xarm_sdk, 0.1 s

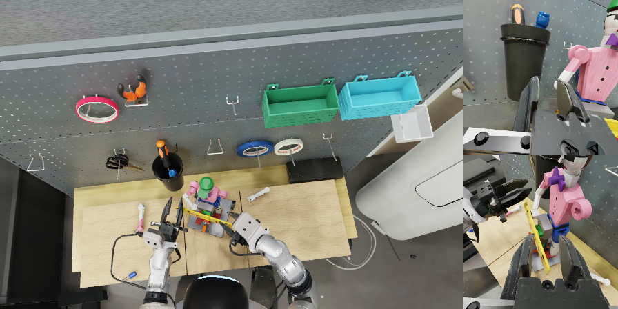R 255 12 298, 50 76 -42, 83 -56 -2, 29. L 301 161 261, 96 -14 23, -15 -99 1, 24. Camera 75 -10 1257, 36 2 -93, 8 -100 1
right.set_servo_cartesian([255.3, 12.2, 297.9, -177.5, -65.4, 53.8])
right.set_gripper_position(299)
left.set_servo_cartesian([301.1, 160.5, 261.0, 2.2, -76.8, 169.4])
left.set_gripper_position(243)

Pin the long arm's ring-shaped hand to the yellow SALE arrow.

right.set_servo_cartesian([255.1, 12.3, 297.8, -177.5, -65.5, 53.8])
right.set_gripper_position(300)
left.set_servo_cartesian([294.8, 162.0, 260.0, 2.0, -76.7, 169.7])
left.set_gripper_position(257)
